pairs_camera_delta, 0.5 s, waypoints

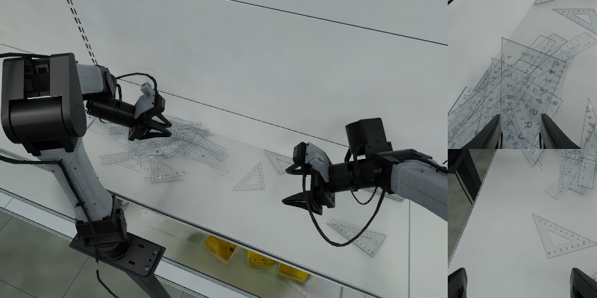R 148 81 689, -80 21 56, 21 -78 60, 78. L -152 -54 819, 82 28 51, 7 82 -57, 29. Camera 725, 0 -58 -82

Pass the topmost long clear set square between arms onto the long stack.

R: grip=-1 | L: position x=+147 y=+88 z=-74 rotation rx=-1.3 ry=+13.3 rz=+19.1 grip=-3
